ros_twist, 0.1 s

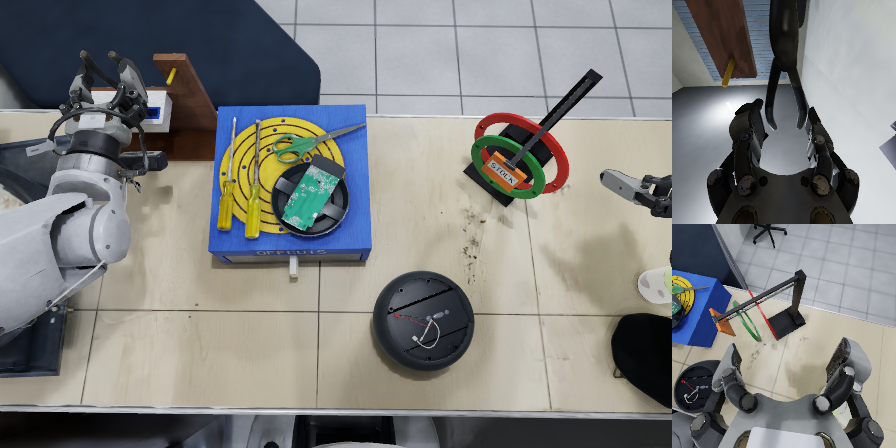R 457 -348 296, 79 22 -58, 27 -96 0, 121. L 604 367 260, 100 3 -5, -3 100 0, 54. Camera 240 37 753, 28 0 -96, 1 -100 0

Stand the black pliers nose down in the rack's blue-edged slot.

right_twist: {linear: {x: 0.000, y: 0.000, z: 0.000}, angular: {x: 0.00, y: 0.00, z: 0.00}}
right_gripper: {position: 0.121}
left_twist: {linear: {x: 0.003, y: 0.002, z: -0.148}, angular: {x: 0.00, y: 0.00, z: 0.00}}
left_gripper: {position: 0.013}
